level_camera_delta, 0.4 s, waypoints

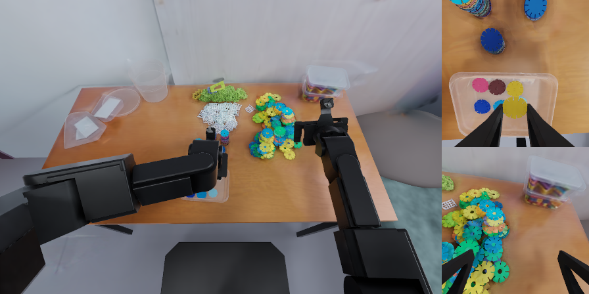R 302 511 386, 10 52 85, 99 -17 -1, 99. L -31 561 234, 1 99 12, 100 0 -6, 28. Base. Camera 641, 0 87 50, 100 0 0

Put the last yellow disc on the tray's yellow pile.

R500500500500500500500 L501509495501502500499
